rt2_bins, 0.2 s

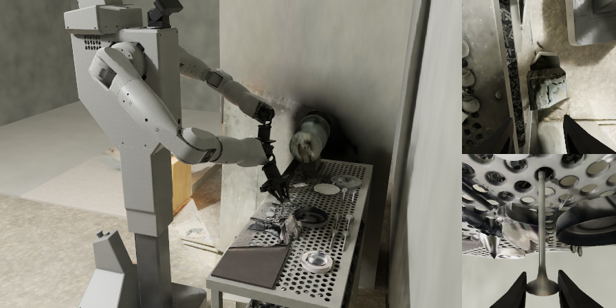R 623 -33 92, 54 -45 -71, 65 76 0, 28. L 453 272 137, -3 -18 -98, -99 14 1, 44. Base. Head 0 52. Camera 890 -1572 849, -29 90 -34, 95 30 0

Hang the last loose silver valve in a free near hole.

0 128 129 126 130 129 127 186 128 128 128 128 128 128 130 128 128 128 128 128
